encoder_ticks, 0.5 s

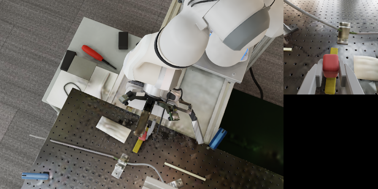R joints -15 26 -14 -153 143 123 53, 151 430 408, -7 82 -57, 100 9 0, 25. Camera 67 625 1659, 12 -25 -96, -91 -42 0
1875,2349,1890,306,3675,3444,2647,25

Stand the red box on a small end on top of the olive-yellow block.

1875,2362,1891,315,3676,3443,2649,0
